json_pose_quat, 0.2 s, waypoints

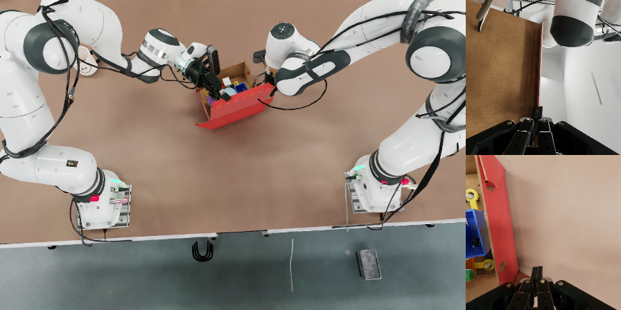R 340 -161 76, -3 -2 -100, 24 -97 1, 3. L 220 22 278, -76 -64 12, 13 4 99, 4. Camera -255 16 1139, 31 0 -95, -6 -100 -1
{"right": {"position": [0.340, -0.161, 0.076], "rotation": [0.007, 0.992, 0.123, -0.015], "gripper": 0.003}, "left": {"position": [0.220, 0.022, 0.278], "rotation": [0.671, 0.608, -0.263, -0.332], "gripper": 0.004}}

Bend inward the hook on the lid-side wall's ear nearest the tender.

{"right": {"position": [0.347, -0.150, 0.075], "rotation": [0.001, 0.972, 0.232, -0.027], "gripper": 0.000}, "left": {"position": [0.219, 0.022, 0.273], "rotation": [0.672, 0.609, -0.264, -0.327], "gripper": 0.000}}
